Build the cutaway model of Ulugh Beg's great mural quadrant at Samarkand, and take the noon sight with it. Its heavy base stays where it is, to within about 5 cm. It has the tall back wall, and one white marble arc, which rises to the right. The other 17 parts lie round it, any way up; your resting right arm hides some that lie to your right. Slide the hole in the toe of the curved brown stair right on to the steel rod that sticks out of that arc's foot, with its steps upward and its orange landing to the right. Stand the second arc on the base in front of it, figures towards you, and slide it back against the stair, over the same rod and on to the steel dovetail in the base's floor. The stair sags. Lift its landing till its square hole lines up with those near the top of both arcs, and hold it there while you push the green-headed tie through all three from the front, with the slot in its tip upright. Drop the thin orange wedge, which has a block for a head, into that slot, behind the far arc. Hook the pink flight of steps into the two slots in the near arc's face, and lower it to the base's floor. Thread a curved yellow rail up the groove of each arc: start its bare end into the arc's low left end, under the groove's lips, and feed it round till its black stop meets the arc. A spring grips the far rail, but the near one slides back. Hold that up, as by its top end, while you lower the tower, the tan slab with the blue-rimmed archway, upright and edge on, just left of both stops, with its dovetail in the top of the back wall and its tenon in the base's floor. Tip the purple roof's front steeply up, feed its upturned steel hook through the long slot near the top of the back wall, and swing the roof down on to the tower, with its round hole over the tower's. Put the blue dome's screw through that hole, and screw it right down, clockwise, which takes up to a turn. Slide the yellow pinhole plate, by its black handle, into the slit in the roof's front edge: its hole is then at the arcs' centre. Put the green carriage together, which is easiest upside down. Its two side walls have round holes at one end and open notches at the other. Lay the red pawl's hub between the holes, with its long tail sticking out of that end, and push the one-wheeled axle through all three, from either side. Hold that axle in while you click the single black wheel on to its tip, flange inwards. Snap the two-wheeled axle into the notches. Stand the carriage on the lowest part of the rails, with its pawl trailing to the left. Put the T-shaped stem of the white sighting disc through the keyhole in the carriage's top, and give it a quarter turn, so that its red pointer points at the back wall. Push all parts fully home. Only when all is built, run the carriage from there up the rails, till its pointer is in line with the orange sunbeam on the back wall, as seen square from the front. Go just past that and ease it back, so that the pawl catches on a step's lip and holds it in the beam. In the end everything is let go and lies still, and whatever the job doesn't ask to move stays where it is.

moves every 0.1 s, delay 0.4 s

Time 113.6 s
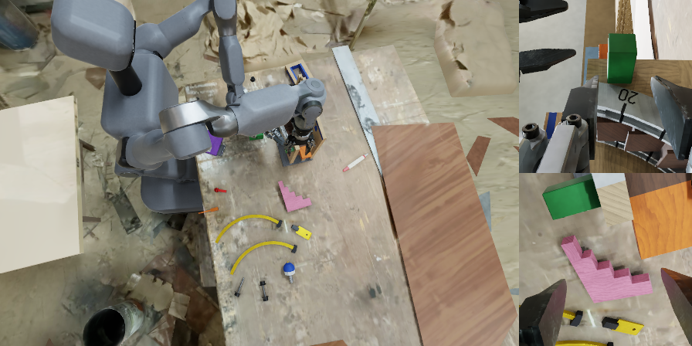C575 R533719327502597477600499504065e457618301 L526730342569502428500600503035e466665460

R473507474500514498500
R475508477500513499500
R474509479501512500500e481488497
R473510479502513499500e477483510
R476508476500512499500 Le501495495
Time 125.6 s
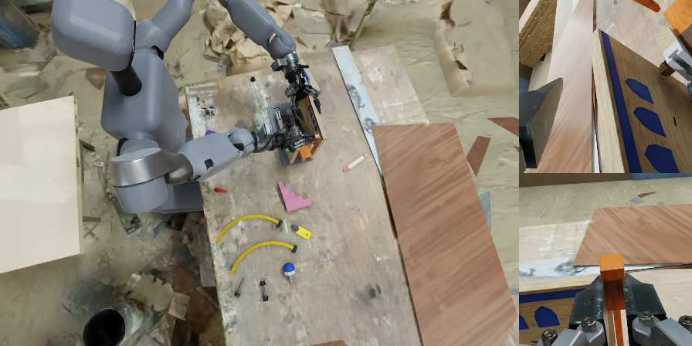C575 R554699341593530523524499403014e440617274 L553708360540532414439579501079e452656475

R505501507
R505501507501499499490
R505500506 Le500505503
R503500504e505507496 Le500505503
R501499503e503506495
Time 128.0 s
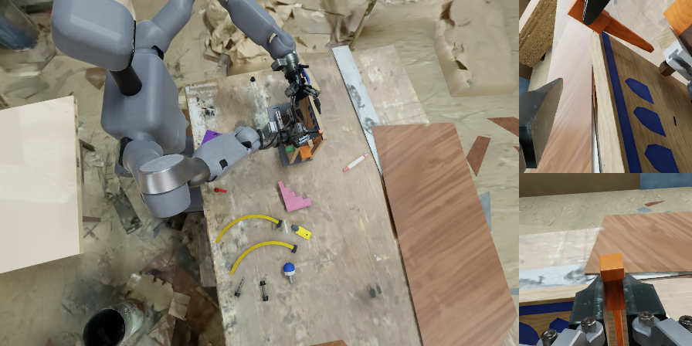C575 R558702346593526525526499403014e449625272 L553708360540532414439579501079e452657476

R498507501
R499507501
R499506501e503509494
R499506501e504510492
R499507500
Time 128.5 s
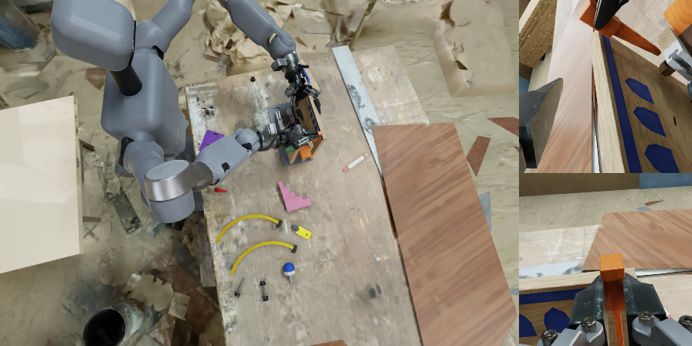C575 R558705346593526525526499403014e451628269 L553708360540532414439579501079e452657476

R499506500
R500506500
R500507500e504510494
R500506500e503511492
R499506500
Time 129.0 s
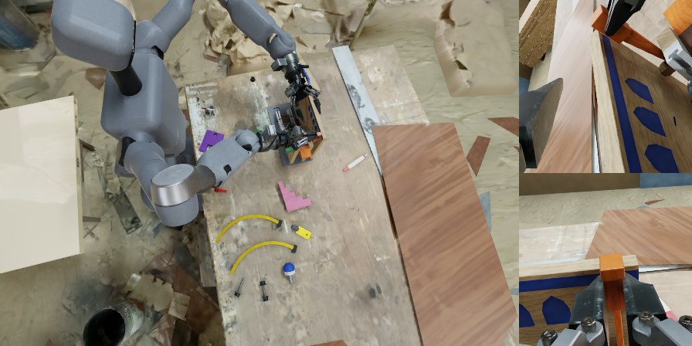C575 R557708346593526525526499403014e452632268 L553708360540532414439579501079e452657476

R500506500
R500505500
R499506500
R499507500e503511493
R499507500e503512492
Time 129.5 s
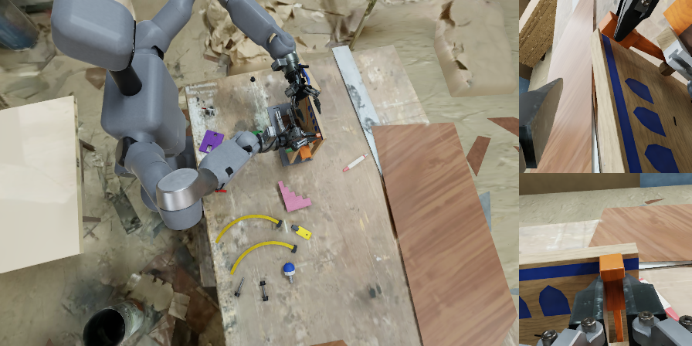C575 R557710346593526525526499403014e454635266 L553708360540532414439579501079e452657476

R499504500
hold
hold
hold
hold
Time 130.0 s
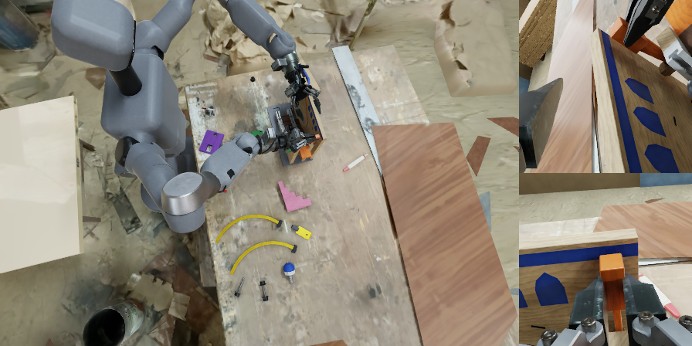C575 R557713346593526525526499403014e455638265 L553708360540532414439579501079e452657476

R500503500
R500506500
R500508500
R499509500e503511495
R499509500e503513493
R500509500
R500510500
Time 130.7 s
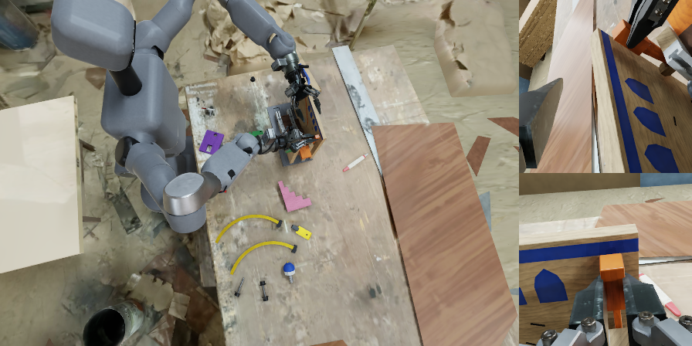C575 R557714346593526525526500403014e456639264 L553708360540532414439579501079e452657476

R499509500
R499509500e503510496
R499510500e503512494
R499508500
R499506500
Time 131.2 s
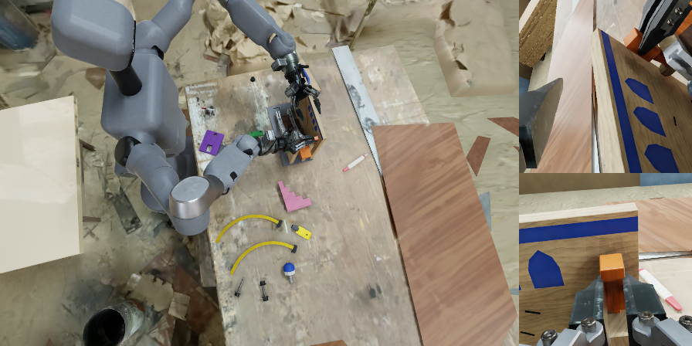C575 R557718346593526525526500403014e458643263 L553708360540532414439579501079e452657476

R499505500
R499505500
R499505500
R499504500
R499504500
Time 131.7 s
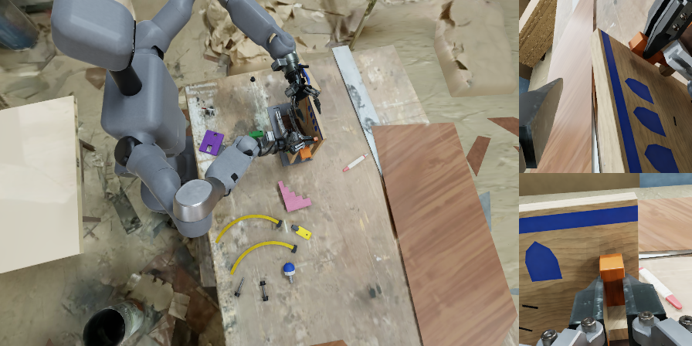C575 R557719346594525525526499403014e459646262 L553708360540532414439579501079e452657476

R499504500
R499504500500500501514
R499504500500500501514
R499504500500500501512
hold
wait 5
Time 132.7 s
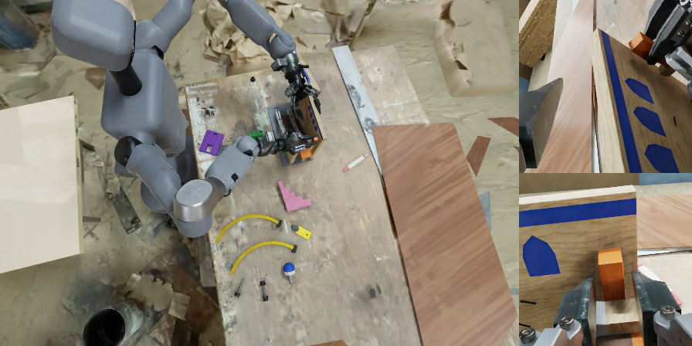C575 R557720346593526525525500403026e457646260 L553708360540532414439579501079e452657476

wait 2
R490498498
R480495495
R477483482500500503500
R480474471499501505500e454495461
R489470465499500509500
R494476466500498513500
R501478474501500508500
R502488477501499509500
R497503478500496515500
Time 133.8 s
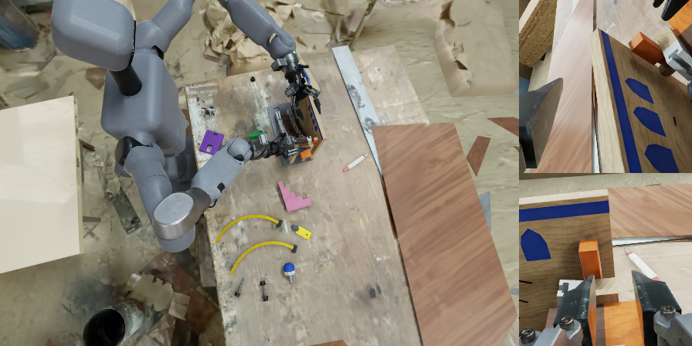C575 R547716337589537525527500404026e445645251 L553708360540532414439579501079e452657476

R501506467500497517500
R503509465500498517500
R507511462499499515500
R509511462497500513500
R508511464497501512500
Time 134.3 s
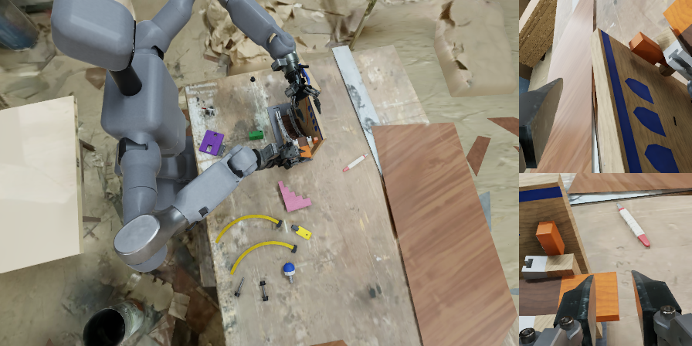C575 R545715326575559530532507406026e430645241 L553708360540532414439579501079e452657476

R509511466496501511500e509476517
R509514465495500512500e514470524
R510513462493500511500
R510516464493500512500
R508522468493499514500e533465550
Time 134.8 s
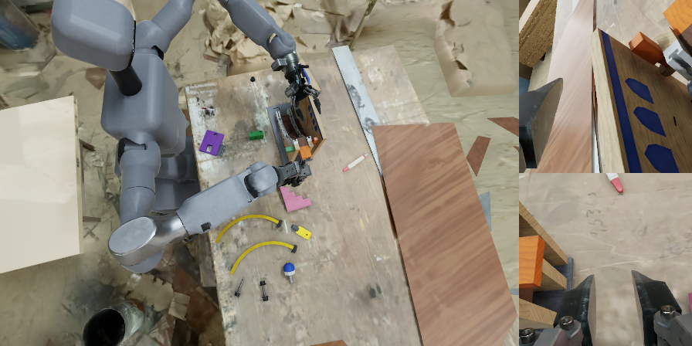C575 R547722310556577530532513406026e430642244 L553708360540532414439579501079e452657476

R508518474493499511500e531466551
R505522473492500511500
R500529478494499513500
R500529479494499512500
R499525481496500509500e530501540
